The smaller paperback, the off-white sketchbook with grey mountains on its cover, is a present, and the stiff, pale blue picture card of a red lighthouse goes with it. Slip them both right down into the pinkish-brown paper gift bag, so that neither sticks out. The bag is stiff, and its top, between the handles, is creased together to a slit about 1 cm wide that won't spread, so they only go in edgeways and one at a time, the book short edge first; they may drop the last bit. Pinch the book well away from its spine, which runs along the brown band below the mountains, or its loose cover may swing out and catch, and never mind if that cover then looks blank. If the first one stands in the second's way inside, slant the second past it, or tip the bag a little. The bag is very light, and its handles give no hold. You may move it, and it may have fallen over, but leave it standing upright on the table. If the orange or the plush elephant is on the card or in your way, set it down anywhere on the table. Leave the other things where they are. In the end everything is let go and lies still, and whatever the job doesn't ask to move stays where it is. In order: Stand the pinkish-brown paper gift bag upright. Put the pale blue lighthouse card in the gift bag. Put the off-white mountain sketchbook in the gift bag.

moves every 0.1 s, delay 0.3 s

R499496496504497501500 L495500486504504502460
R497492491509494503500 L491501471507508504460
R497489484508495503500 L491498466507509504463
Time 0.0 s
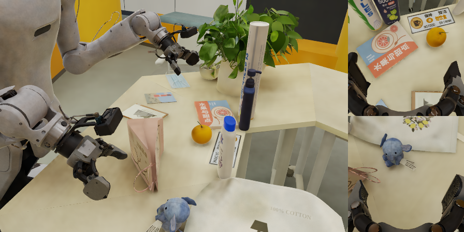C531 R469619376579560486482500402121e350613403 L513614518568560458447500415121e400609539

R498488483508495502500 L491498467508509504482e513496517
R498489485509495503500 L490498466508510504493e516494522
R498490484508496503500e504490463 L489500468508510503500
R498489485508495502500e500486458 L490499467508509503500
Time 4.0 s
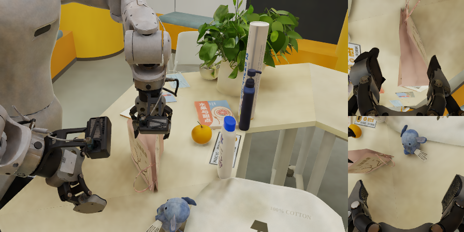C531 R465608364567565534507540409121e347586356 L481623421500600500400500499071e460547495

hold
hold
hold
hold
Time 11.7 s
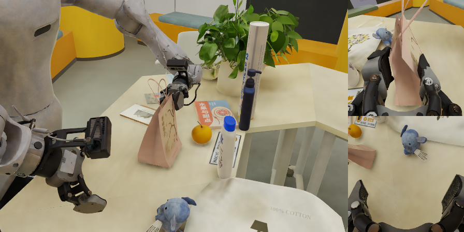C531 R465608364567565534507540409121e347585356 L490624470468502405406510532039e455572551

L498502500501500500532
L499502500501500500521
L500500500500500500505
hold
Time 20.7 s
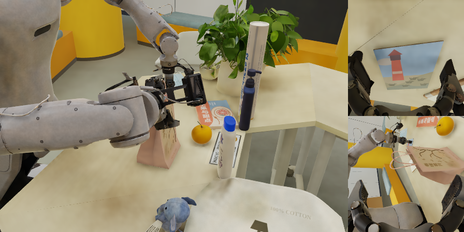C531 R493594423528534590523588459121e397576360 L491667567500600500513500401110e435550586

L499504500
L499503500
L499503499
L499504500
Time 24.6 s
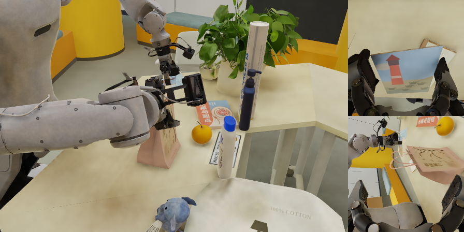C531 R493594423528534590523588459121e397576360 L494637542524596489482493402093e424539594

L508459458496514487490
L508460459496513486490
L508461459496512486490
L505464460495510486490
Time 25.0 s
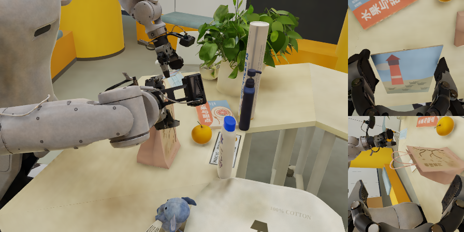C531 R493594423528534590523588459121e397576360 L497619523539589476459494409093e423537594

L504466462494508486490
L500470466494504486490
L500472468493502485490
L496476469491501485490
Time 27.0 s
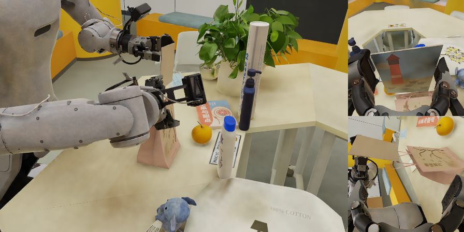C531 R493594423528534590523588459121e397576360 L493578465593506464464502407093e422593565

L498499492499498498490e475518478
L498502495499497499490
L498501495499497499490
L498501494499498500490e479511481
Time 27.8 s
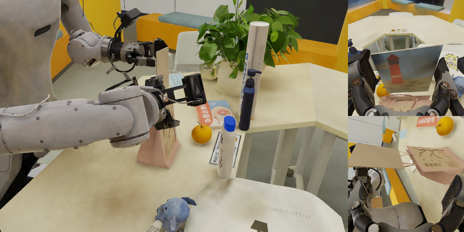C531 R493594423528534590523588459121e397576360 L490578457595501470470501405093e410605548

L501499502
hold
hold
hold
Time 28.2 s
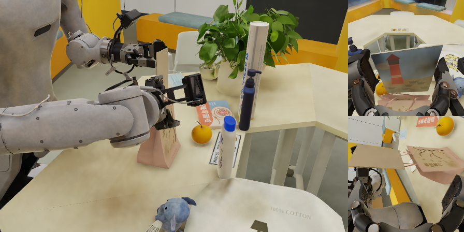C531 R493594423528534590523588459121e397576360 L490579457596501472472500404093e407606546

hold
L500506501
L501513502500500499490
L501519503e477502502
L500520504502500500490e470503498
L500520505
L501517503
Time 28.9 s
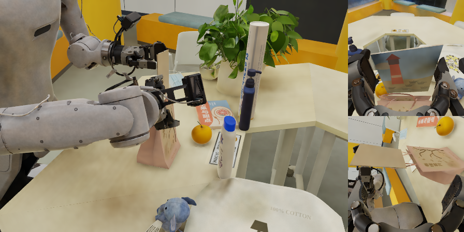C531 R493594423528534590523588459121e397576360 L490581457596499471471500404093e405606547

L501513501e478502493
L501511501e473502490
L500513502
L500512501
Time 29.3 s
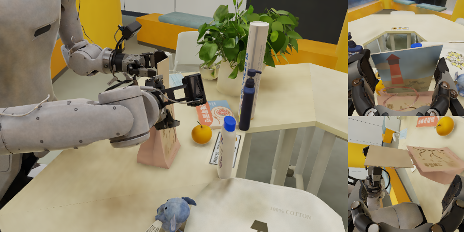C531 R493594423528534590523588459121e397576360 L490587458596499471471501404093e397607546

L500521500
L500528501e480499494
L500523501e478499492
L500520502
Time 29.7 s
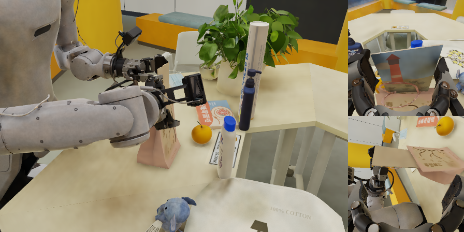C531 R493594423528534590523588459121e397576360 L490592458596499472472501404093e391607544

L500518501
L500519500
L500515500e490499495
L500509500e490499494
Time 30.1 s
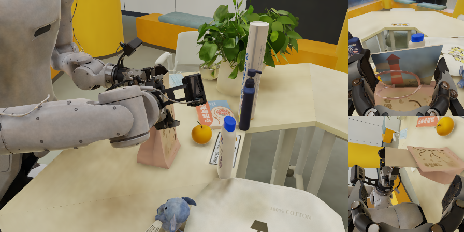C531 R493594423528534590523588459121e397576360 L490600458596499472472501404093e385607542

L500508502500500498490
L500507501499500496490
L499510501499500498490
L499509500500500498490
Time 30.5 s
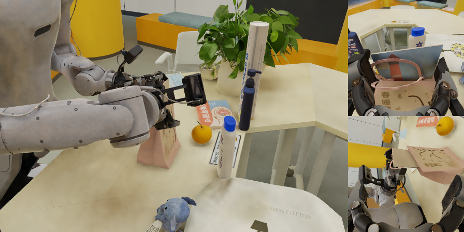C531 R493594423528534590523588459121e397576360 L490605458596499472472501404093e383607541

L499508500499500495490
L498508501498500492490e493500493
L499507501499500496524e494500494
L500506501500499501524
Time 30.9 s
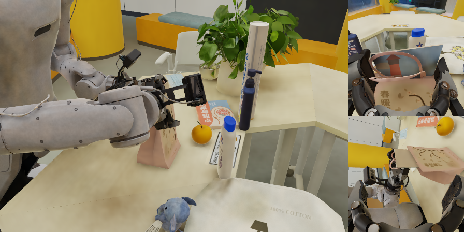C531 R493594423528534590523588459121e397576360 L490607458596493472472502404093e382607541

L500501500500500500519
hold
hold
hold
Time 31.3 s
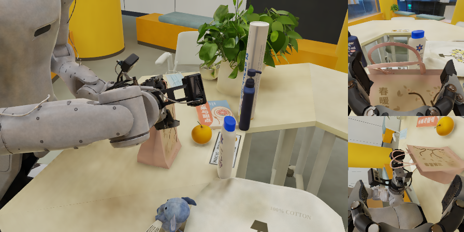C531 R493594423528534590523588459121e397576360 L489609459595487472472502404112e380607539

hold
hold
hold
hold
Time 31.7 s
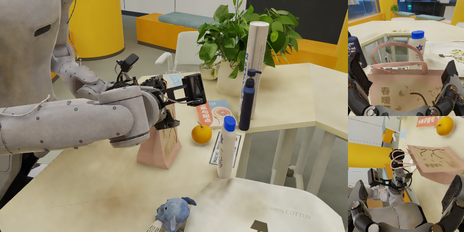C531 R493594423528534590523588459121e397576360 L489609459595487472472502404115e380607540

hold
L489497509503501507500
L478494519507502514500
L482491513504502508500
L485494515504502509460
L484499521507503515460
L490501526507503515468
L499508528507503515488
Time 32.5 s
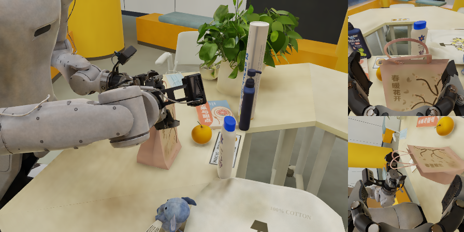C531 R493594423528534590523588459121e397576360 L483608464595504469469504405108e376604548

L505512530508503515500
L507512531508502515500
L508513530508502515500e509496512
L509512529508502514500e511497510
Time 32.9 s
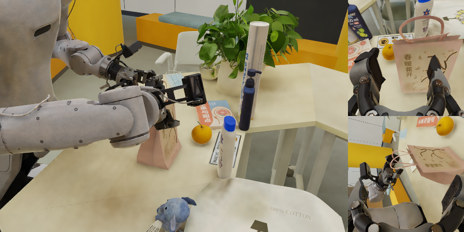C531 R493594423528534590523588459121e397576360 L480612474589530466463506407071e375599558

L509511531508502514500
L509511530508503514500
L510512529508502514500
L510514528508502515500
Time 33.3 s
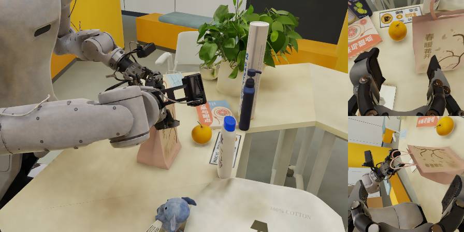C531 R493594423528534590523588459121e397576360 L482620486577555468457508410071e380597564

L509518524508502515500
L510519522509502514500
L508523518509503515500
L508525516508503515500
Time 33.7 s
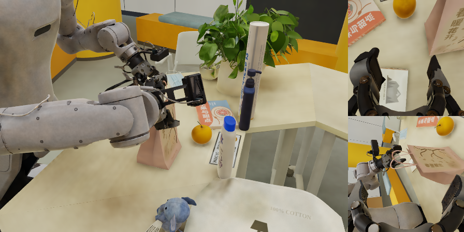C531 R493594423528534590523588459121e397576360 L484627497560575472451507413071e390597568

L507529511508502515500
L505531508508502516500e539493502
L503530505507503515500e539489504
L504525506507503511500
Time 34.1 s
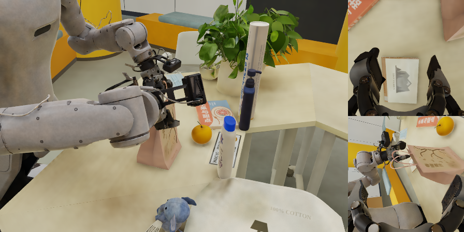C531 R493594423528534590523588459121e397576360 L486638505540590480446506416071e402597568

L503521503505502509500
L502512500503501506500e519491502
L500509499502501505500e520488506
L502510502503502504500
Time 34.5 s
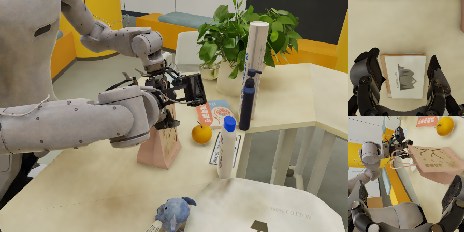C531 R493594423528534590523588459121e397576360 L487649508521597489442503418071e415595567

L501511502503501504500
L500509500502501504500e515491501
L500508499502501504500e517488504
L502507503503501503500
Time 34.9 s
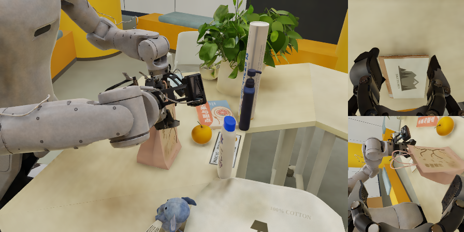C531 R493594423528534590523588459121e397576360 L488654509513599492441501419071e422592567

L501507501502501503500
L500507500502501503500
L499504498e514488504
L500501498e512487506
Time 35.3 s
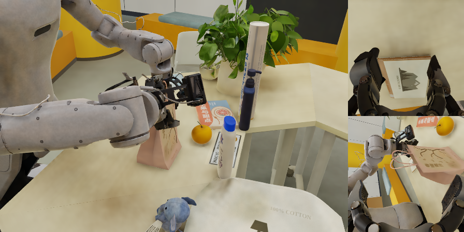C531 R493594423528534590523588459121e397576360 L488657509508600495440501420071e427589567

L502500502
hold
hold
hold
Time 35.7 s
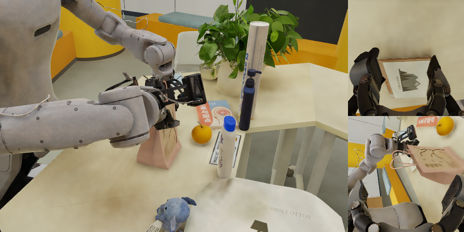C531 R493594423528534590523588459121e397576360 L488659509505600496440500420071e430587568

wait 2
L500503500500500500494
L500506501500500500494
L499507502
L498506501e507490506
L497507501e509488506
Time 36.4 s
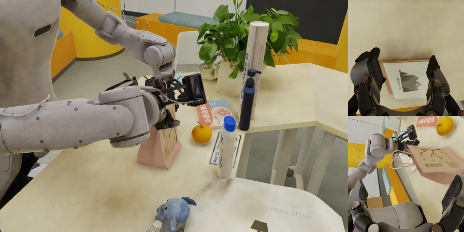C531 R493594423528534590523588459121e397576360 L488659509506600496440500420067e430586568

L500506504501501500500
L500507503
L499506502
L499506501
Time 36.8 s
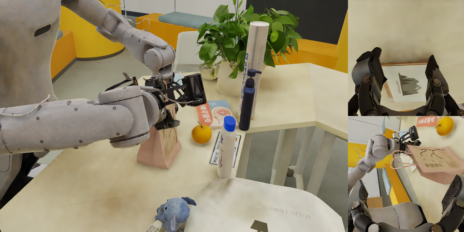C531 R493594423528534590523588459121e397576360 L487662509506600496439500421065e432584569

L498508500e506493502
L498506500e507492503
L500503503
L501504501
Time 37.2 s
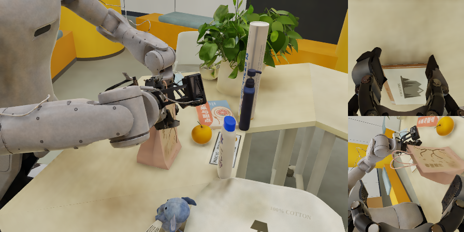C531 R493594423528534590523588459121e397576360 L488664510506600496439500421065e432584569

L500505501
L499503500
L499502499e505495501
L499503499e505494501
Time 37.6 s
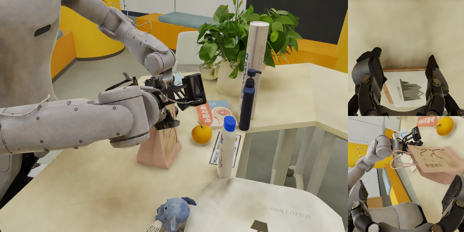C531 R493594423528534590523588459121e397576360 L488666510506600496439500421065e434582570

L500502502
L500502501
L500502501
L500500500
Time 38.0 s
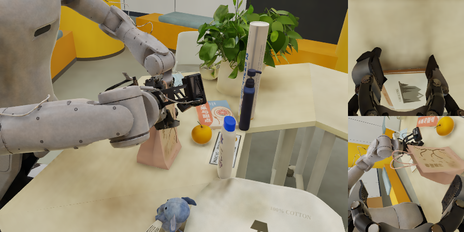C531 R493594423528534590523588459121e397576360 L487667510505600496439500421065e435581570

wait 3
L497499502
L493497504
L487498507500503500500
L484499509500504500500
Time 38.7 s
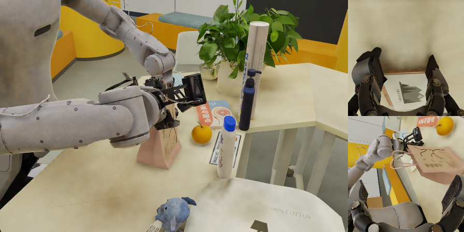C531 R493594423528534590523588459121e397576360 L487667510506600496439500421065e435581570

L479500511500507500500
L474501512500509501500
L472501514500509501500
L471502515501510501500
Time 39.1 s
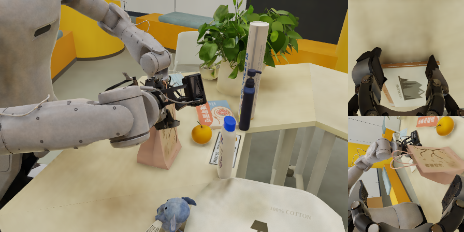C531 R493594423528534590523588459121e397576360 L483667512506600496437500423065e433579573

L471503516501510501500
L471503517501510501500
L471503519501510501500
L470504520501510502500
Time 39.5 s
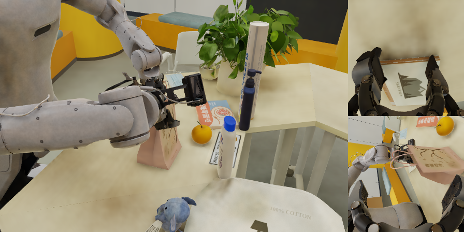C531 R493594423528534590523588459121e397576360 L474666516506600494427500432065e429574580

L470504521502509502500
L470504522502509502500
L472504521501509503500
L476504520502508503500
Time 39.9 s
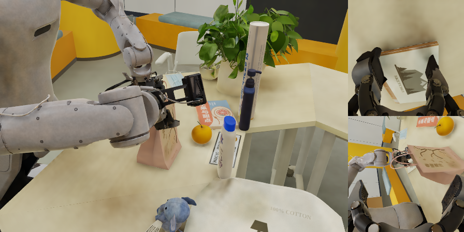C531 R493594423528534590523588459121e397576360 L465666523506600493417501444065e425566587

L479504517502506502500
L484504511501503502500
L485504510501503502500
L485504511501503502500
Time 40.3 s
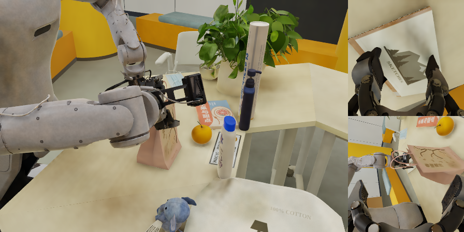C531 R493594423528534590523588459121e397576360 L458666530505600493411501454065e423559591

L485504511502503503500
L486504511502503503500
L486504510501503502500
L486504511501503502500
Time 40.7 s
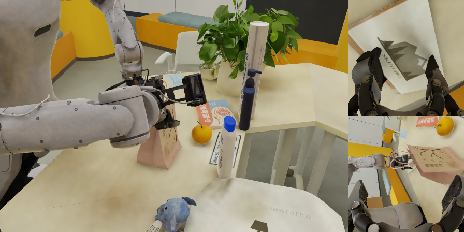C531 R493594423528534590523588459121e397576360 L455666532505600492409502458065e422555592

L486504511502502503500
L488504508502501502500
L490504506
L490504505
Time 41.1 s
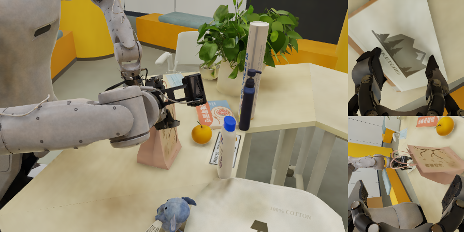C531 R493594423529534590523588459121e397576360 L453666534505600492408502462065e421553593

L491504505
L491504505
L491504505
L491504505
L491504505
L494495503502497502507
L497486501502494502507
L508486494502490499500
L517490490503487497500
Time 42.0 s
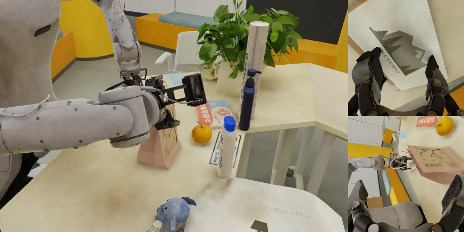C531 R493594423529534590523588459121e397576360 L452666535504600493408501461066e421552593

L517495485502486498500
L519497483502484497500
L520498485503483497500
L519499485502484497500
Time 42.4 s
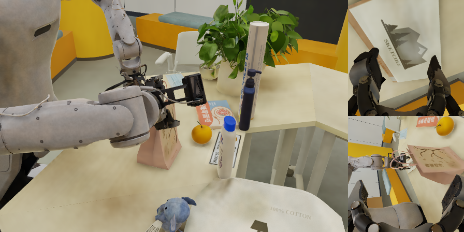C531 R493594423529534590523588459121e397576360 L454662534505600499416504447072e422554592

L520499485502484497500
L520498485503484497500
L519498485502485497500
L516499487501488498500
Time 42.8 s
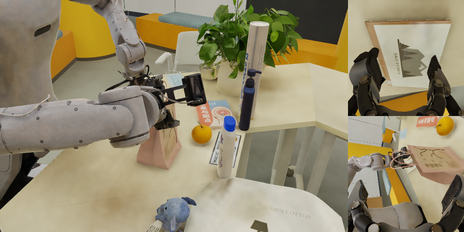C531 R493594423529534590523588459121e397576360 L462662529509599506432510428072e424563588

L513499491502490498500
L508498494501495499500
L505499494500496500500
L505500496501495499500
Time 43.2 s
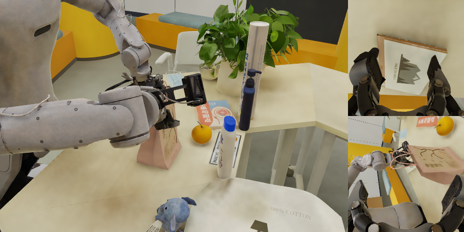C531 R493594423529534590523588459121e397576360 L468661525510599512448515416072e427571583

L506500494501495499500e510501493
L505500495501494500500e511499493
L508499495501495499500
L506499495501495499500
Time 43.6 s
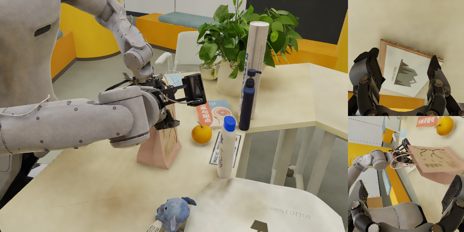C531 R493594423529534590523588459121e397576360 L471661523510598514455517412072e429574580

L503500497
hold
hold
hold
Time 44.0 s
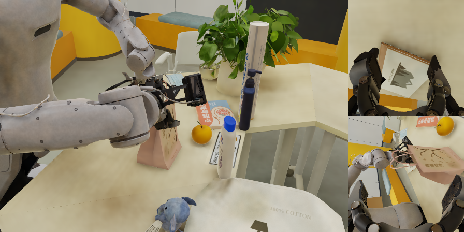C531 R493594423529534590523588459121e397576360 L473661521510598516462519409072e432574578

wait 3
L499504500
L499508500
L498510501
L497510502
L496507503
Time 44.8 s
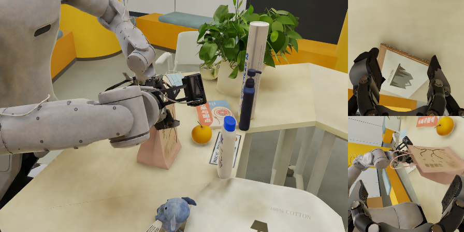C531 R493594423529534590523588459121e397576360 L474662521510598516463519409072e432575577

L495505503
L493503505
L492501507500501500500e499491507
L490500509500504500500e498488510
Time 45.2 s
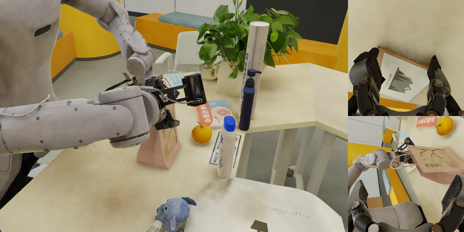C531 R493594423529534590523588459121e397576360 L473665521510598516463519409072e431576577

L489499510500506500500
L487500510500506500500
L485501511501506500500
L484502511501506501500
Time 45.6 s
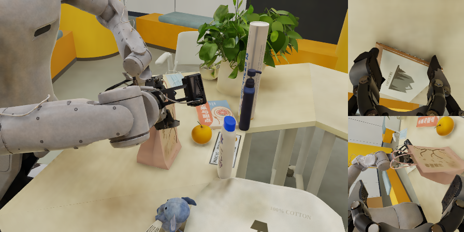C531 R493594423529534590523588459121e397576360 L470665524511598516459519411072e430573580

L484502512500506501500
L485501512500506501500
L484501513501506501500
L485501512501506501500
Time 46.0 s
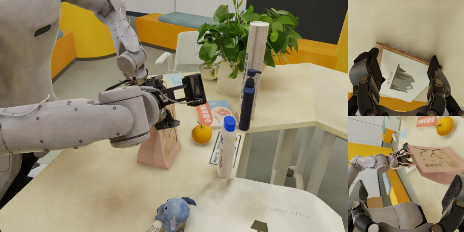C531 R493594423529534590523588459121e397576360 L465665527513598514452519415072e428569584

L486502513501506501500
L487501513500506501500
L486501514500506501500
L486501514501506501500
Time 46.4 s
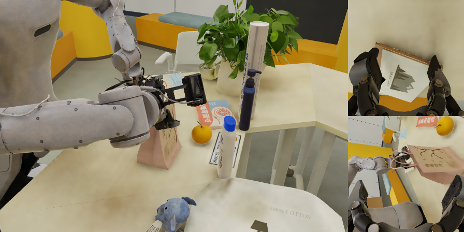C531 R493594423529534590523588459121e397576360 L460665531514598513444519419072e425565587

L486501514501506501500
L491501509501503500500
L492501509501503500500
L492501508500504501500
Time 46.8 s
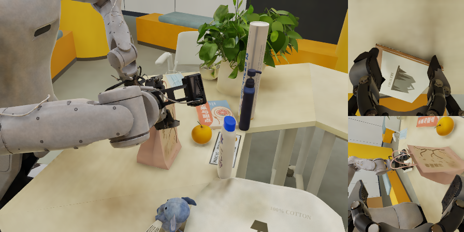C531 R493594423529534590523588459121e397576360 L456665536515598512437519425072e424560590

L491501510500503501500
L494500506
L494500505501502501500
L495500506500503500500
